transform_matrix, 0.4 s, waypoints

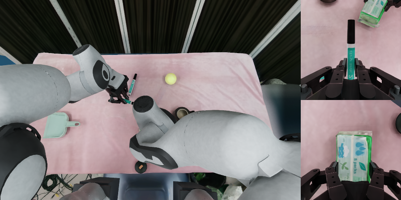R 308 -15 60, -12 -9 -99, -63 78 0, 53. L 465 125 119, -19 -37 -91, -90 43 1, 15. Camera 163 -14 881, 37 1 -93, 5 -100 1
right matrix: -0.771 -0.625 -0.124 0.308 -0.618 0.780 -0.095 -0.015 0.156 0.004 -0.988 0.060; gripper: 0.053
left matrix: -0.389 -0.901 -0.191 0.465 -0.822 0.433 -0.370 0.125 0.416 0.013 -0.909 0.119; gripper: 0.015

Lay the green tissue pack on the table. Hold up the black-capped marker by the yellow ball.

right matrix: -0.770 -0.627 -0.122 0.308 -0.619 0.779 -0.096 -0.014 0.155 0.002 -0.988 0.060; gripper: 0.013
left matrix: -0.397 -0.897 -0.194 0.461 -0.811 0.442 -0.384 0.124 0.430 0.005 -0.903 0.124; gripper: 0.000
